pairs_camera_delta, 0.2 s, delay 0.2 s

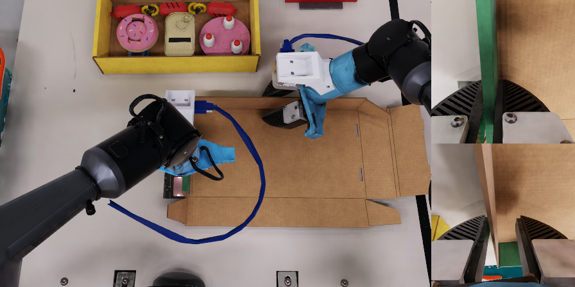R 101 -67 697, -61 25 75, 0 95 -32, 30. L -51 39 676, 3 20 98, 100 0 -4, 9. Camera 834, -1 -27 -96

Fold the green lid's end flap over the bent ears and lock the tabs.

R: position x=+4 y=-5 z=-12 rotation rx=+1.7 ry=+0.2 rz=+0.9 grip=+1 | L: position x=-7 y=+5 z=+3 rotation rx=-1.1 ry=-1.5 rz=+0.4 grip=-9
